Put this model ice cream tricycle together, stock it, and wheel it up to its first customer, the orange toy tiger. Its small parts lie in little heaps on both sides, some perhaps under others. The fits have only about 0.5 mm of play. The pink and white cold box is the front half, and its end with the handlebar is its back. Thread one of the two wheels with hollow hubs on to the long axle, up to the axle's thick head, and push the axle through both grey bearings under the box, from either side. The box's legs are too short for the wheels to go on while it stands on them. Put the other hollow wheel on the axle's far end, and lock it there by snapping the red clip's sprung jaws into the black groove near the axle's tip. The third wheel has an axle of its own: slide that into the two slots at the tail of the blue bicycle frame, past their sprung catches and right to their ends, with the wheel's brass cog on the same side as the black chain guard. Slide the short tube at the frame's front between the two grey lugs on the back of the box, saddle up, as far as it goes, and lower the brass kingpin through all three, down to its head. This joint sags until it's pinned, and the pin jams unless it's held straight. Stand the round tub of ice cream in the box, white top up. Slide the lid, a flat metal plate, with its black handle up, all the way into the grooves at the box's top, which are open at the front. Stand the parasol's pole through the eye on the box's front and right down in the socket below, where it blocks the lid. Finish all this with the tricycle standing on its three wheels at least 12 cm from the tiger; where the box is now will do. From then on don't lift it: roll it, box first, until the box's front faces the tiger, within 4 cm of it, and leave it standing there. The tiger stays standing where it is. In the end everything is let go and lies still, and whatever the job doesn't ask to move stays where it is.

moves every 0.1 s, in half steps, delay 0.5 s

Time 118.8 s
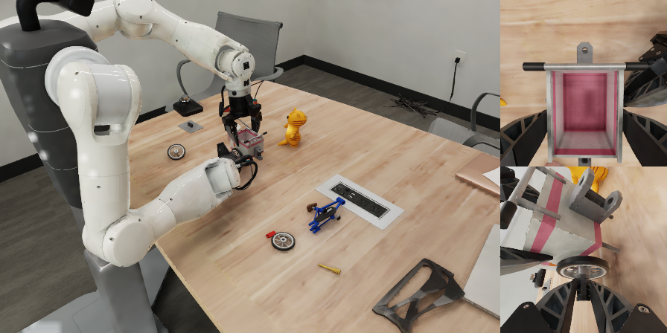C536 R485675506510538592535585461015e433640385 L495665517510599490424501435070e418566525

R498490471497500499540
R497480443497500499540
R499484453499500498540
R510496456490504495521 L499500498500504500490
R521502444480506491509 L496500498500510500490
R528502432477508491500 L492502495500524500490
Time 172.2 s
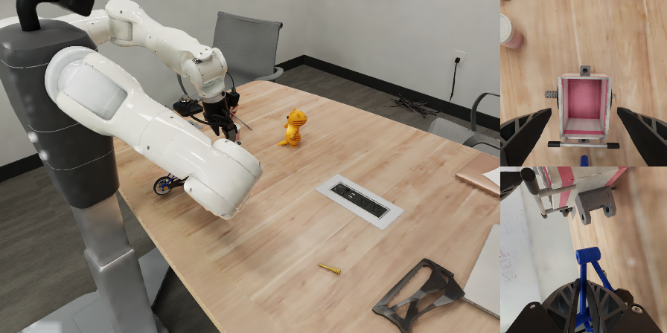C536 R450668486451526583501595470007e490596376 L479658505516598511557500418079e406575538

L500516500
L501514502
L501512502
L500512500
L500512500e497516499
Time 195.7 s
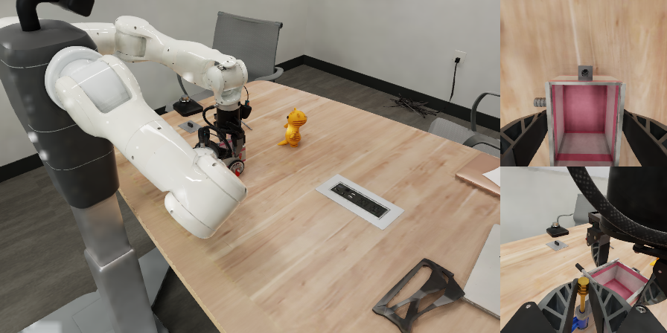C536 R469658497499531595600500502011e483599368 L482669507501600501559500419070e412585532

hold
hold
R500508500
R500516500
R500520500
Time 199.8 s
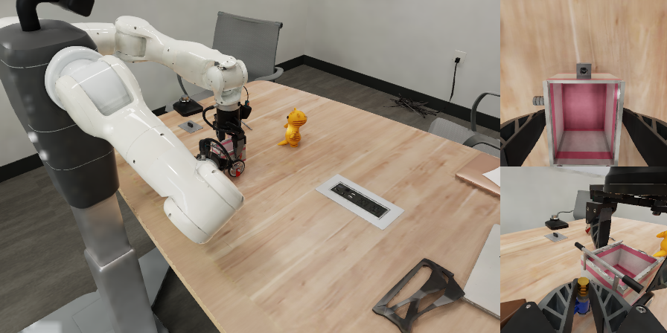C536 R469667497499532595600499502011e482604370 L481668506500600501559501419079e411584532

L498498553500534493500
L499498550500534493500
L498500553500534493500
L497500552498534494500
L498500556498534494500
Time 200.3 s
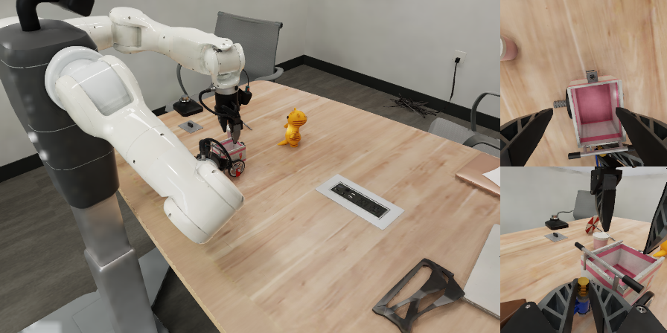C536 R469667497499532595600499502012e482604370 L482659512503600500546498411075e408579536

L494498573503538493500e503402493
L490500577504542495500e493440500
L489500579504544495500e489464502
L491502575501542494500
L491506572500540493500
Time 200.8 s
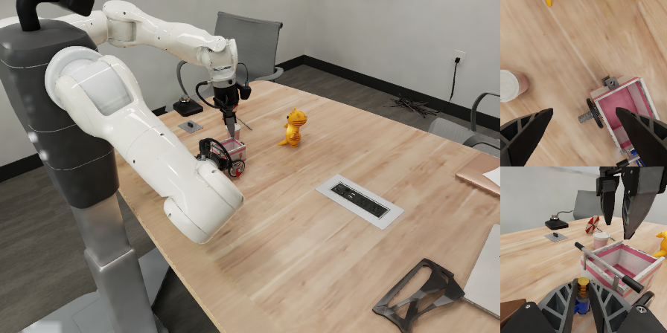C536 R469667497499532595600499502012e482604370 L483659524511599496513494401075e402575541

L495512567500536493500
L497516562503534493500e511492491
L498518556503530493500e513502491
L495518548502524496500
L497518540501520497500
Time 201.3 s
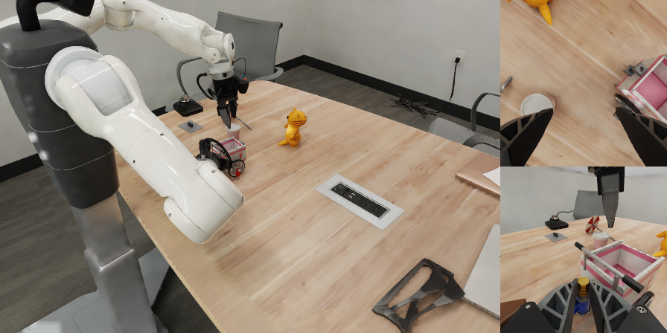C536 R469667497499532595600499502012e482604370 L482659539515598492477495403075e402563540

L499512520501512497500
L499508517501508497500
L499508517499510498500
L499510520502510499500
L500508514502508499500
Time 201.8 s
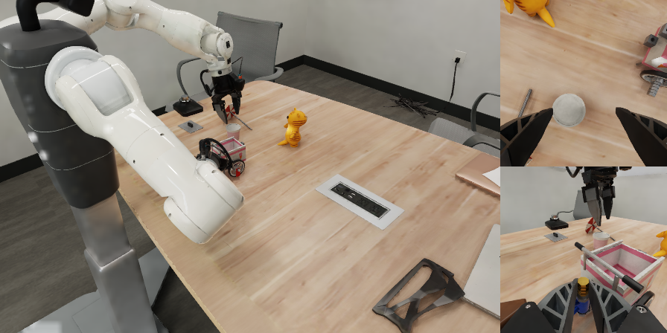C536 R469667497499532595600499502012e482604370 L482663552518598487450498413075e403564539

L500506512499506498500
L499506513499506498500
L499506513500506500500
L499506510502506499500
L501506509501506497500
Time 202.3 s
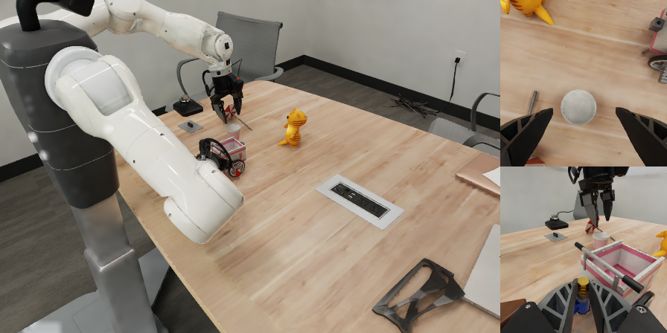C536 R469667497499532595600499502012e482604370 L482665556519597486442499418075e405567539

L499504506
L498502504
hold
hold
L498514501
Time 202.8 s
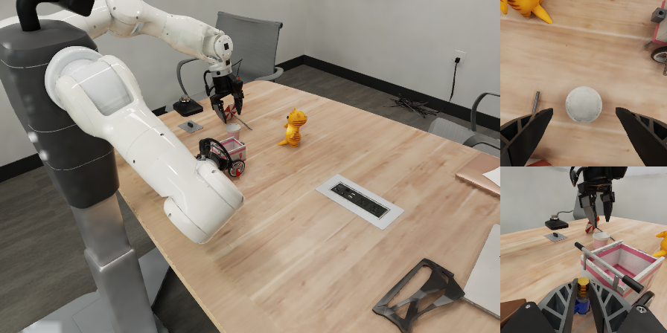C536 R469667497499532595600499502012e482604370 L482666559519597484437500422075e406569538

L500528500
L501538497
L504538495
L505534497
L503530498
L503518501
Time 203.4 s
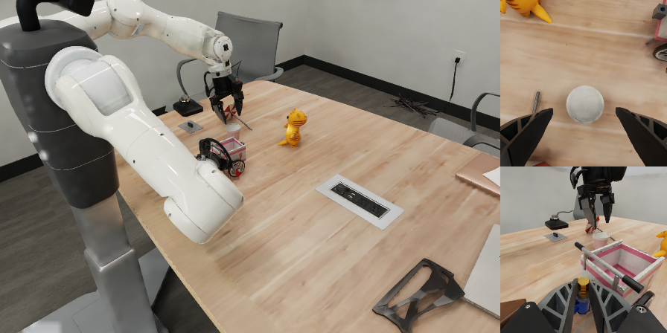C536 R469667497499532595600499502012e482604370 L482667559519597484437500422075e406570538

L503510501
L502502499500500500460
L499502498500500500460
L499500498500500500460
L500500500500500500460
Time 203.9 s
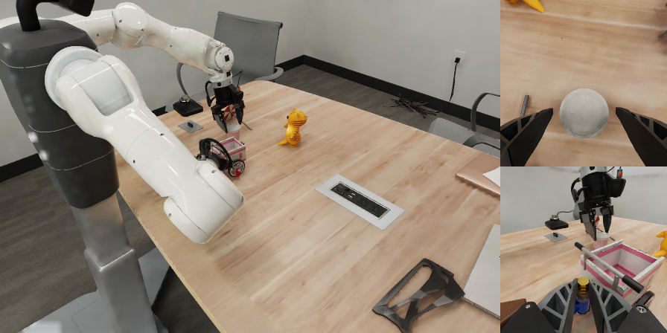C536 R469667497499532595600499502012e482604370 L482677558519597484437500422075e408577536

L500500500500500500460
L500500500501500502460
L500492500
L500482500
L500464500
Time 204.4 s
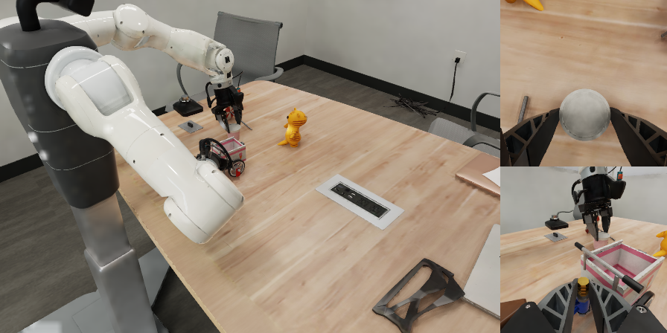C536 R469667497499532595600499502012e482604370 L483677558519597484437500423055e408578536

L499452503
L501468502
L502488499
hold
hold
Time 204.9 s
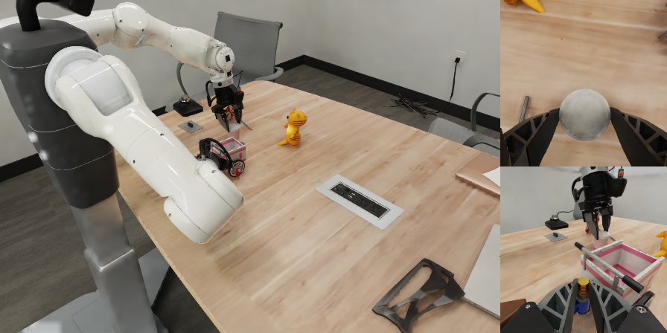C536 R469667497499532595600499502012e482604370 L483675558518597484437500423055e408576536

hold
hold
L500476467499514498490
L500454433499530498490
L503442420499538498490
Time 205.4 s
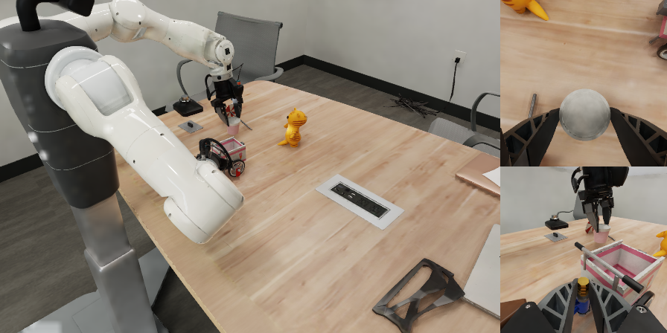C536 R469667497499532595600499502012e482604370 L482670558518597485436500423055e407572537

L500446419500538500490
L500446422500538500490
L502444418500538500490
L500446419500536500490
L500448419500538500490
L501462423502536499490e504478488
L501474428502534499490e507488488
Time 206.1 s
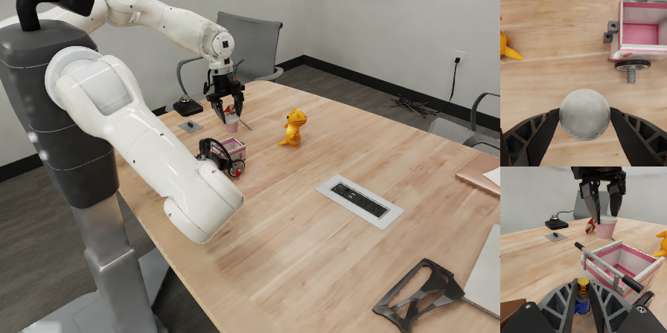C536 R469667497499532595600499502012e482604370 L482659542514597480419500442055e405560537

L500486448498522501490
L501494457500520500490
L501498457500522500490
L501500457499520498490
L501500468501516497490
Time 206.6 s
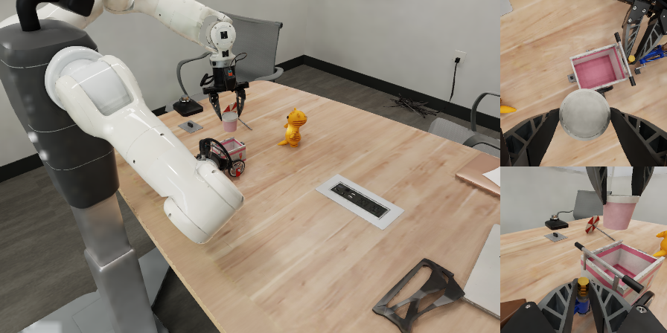C536 R469667497499532595600499502012e482604370 L482647522507597477404500471055e406550533

L501500483500508500490
L502506489500504500490
L501514494500504500490
L500518493
L501514494
